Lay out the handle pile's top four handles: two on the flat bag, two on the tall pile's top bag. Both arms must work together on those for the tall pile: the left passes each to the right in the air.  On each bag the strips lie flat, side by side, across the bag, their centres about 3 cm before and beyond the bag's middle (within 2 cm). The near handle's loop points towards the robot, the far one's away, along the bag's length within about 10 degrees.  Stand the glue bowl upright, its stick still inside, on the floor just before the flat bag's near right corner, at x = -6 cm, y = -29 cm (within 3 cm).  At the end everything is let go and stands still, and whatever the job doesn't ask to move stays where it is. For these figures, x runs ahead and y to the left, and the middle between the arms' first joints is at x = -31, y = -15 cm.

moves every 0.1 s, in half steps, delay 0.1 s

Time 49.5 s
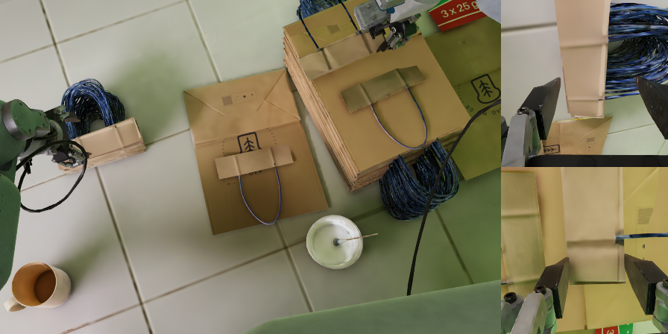C575 R554746378483598507458486589047e612630307 L418773336517595526466481592066e411684227

R546502507 L496498501
R536514506
R528526502
R533530501
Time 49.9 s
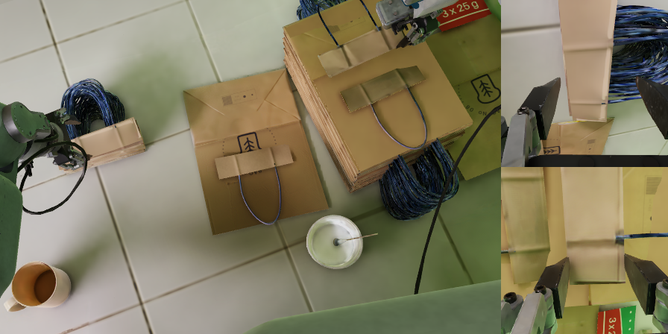C575 R561748379483598507457486589047e614631306 L418773336517595527465480592066e412685227

R523520499
R511518498e499518496
R505522497
R501522496
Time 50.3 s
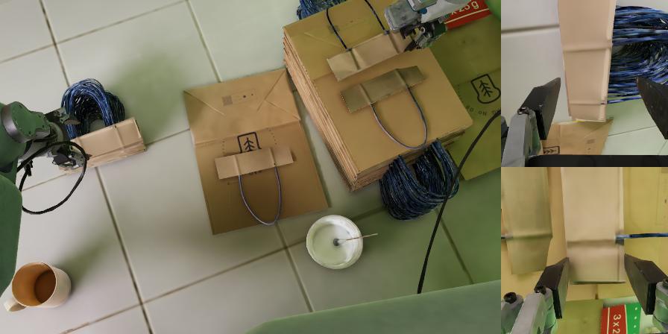C575 R564752379484598506457487589047e614633305 L418773336517595527465480592066e412685227

R500518500
R502516500 Le510506502
R502516500 Le510506502
R502516500
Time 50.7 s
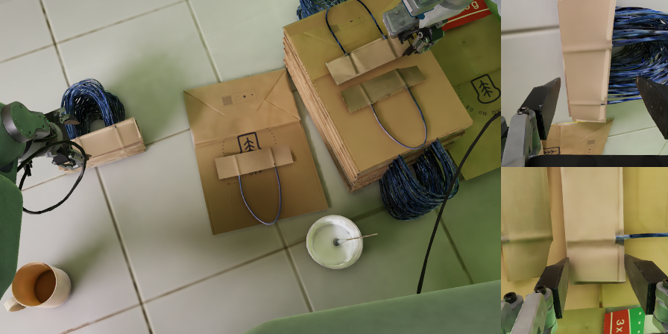C575 R565755380484598507457487589047e613635305 L418773336517595527466480592066e413686227

R502512499
R502506499
hold
hold
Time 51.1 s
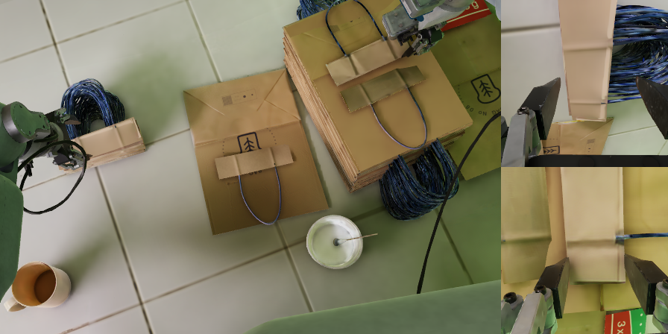C575 R565756380484598507457487589047e612636306 L418773336517595527465480592066e413686227

hold
hold
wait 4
R500500500500500498514 L504512501500498500500
R500500500500500498512 L508522502
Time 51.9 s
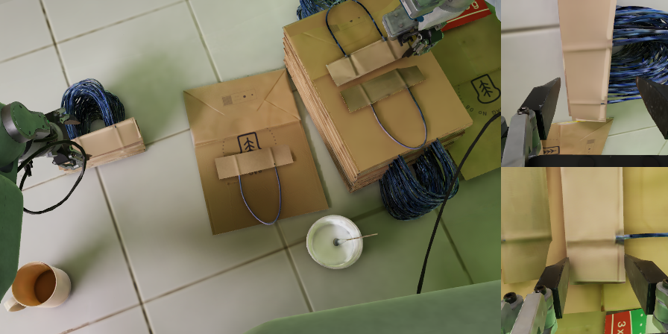C575 R565757380484599507457487589049e612636306 L418773337517595527465480592066e414686227

R499500498500500500509 L508532500
L507536497
R500476500 L505528497
R502454500 L500520498
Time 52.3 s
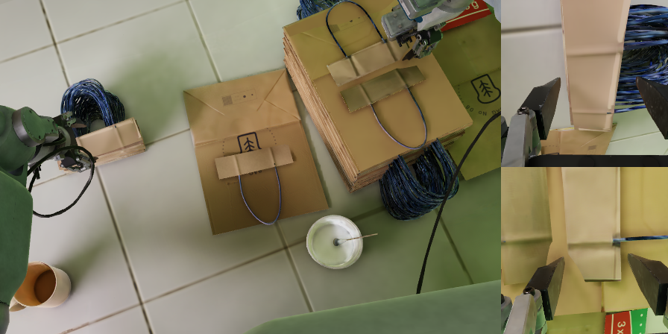C575 R565755379485599506457488589057e613635305 L420779336517595527465481591066e416687228

R499434504 L498510501
R496428501
R493428503
R493456503
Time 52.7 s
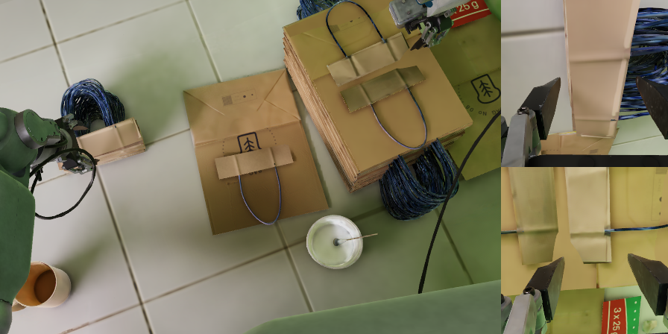C575 R565742379485599506457488589057e617629304 L419780336517595527464481591066e416688228

R496464501501500502540 L501500502500500500467
R499464498500500500540 L500500500500500500467
R499460504500500500532 L500500500500500500477
R493466503500500502514 L500500500500500500488
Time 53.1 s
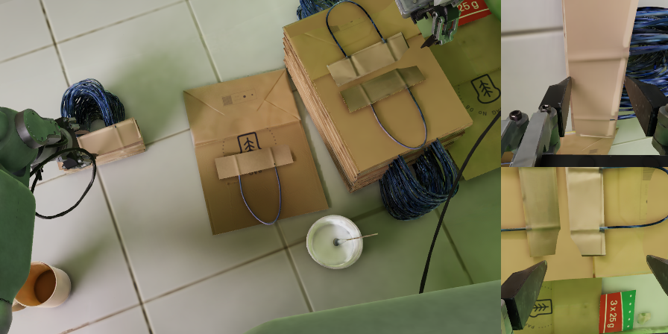C575 R565735379485599506457488589096e619626303 L419780336517595527465481591047e416688229

R498474501502500500505e510500494 L500500500500500500488
R500482502e508504494 L500500500500500500488
R496492499 L500496500
L500492500
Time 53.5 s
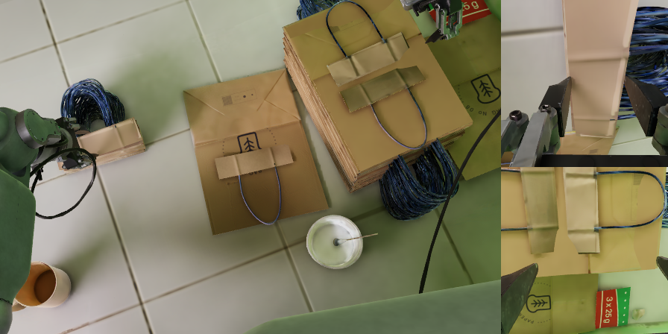C575 R565731379484599507457487589100e620626302 L420780336516595527465481591047e416688229

L500486500
L500484498
L500482500
L500486500
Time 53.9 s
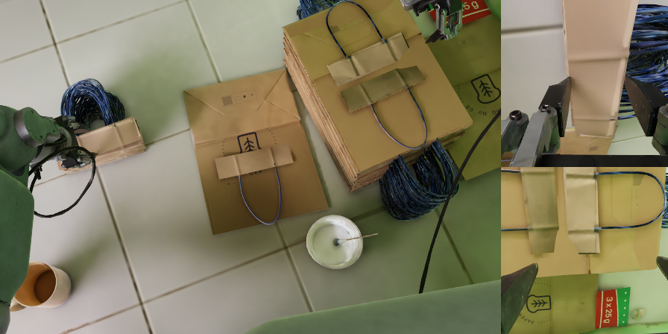C575 R565732379484599507457487589100e620626302 L420778336516595526465481592047e415687228

L500492502
hold
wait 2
L500488500
L500476500
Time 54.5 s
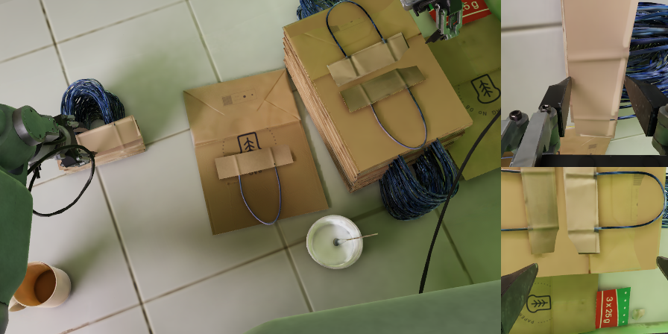C575 R565731379484599507457487589100e620626302 L420777336516595526465481592047e415687228

L516460504
L531452507
L553464512500504500490
L563480513498506500490
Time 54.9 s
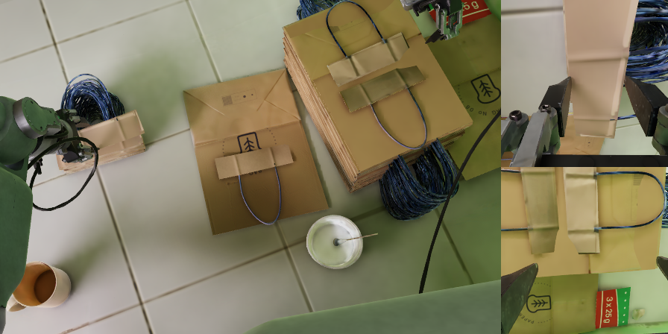C575 R565731379484599507457487589100e620626302 L424769337516595526464481592047e415687228

L575494511497506497490
L571496512
L571498512498506500490
L571498511499506498490
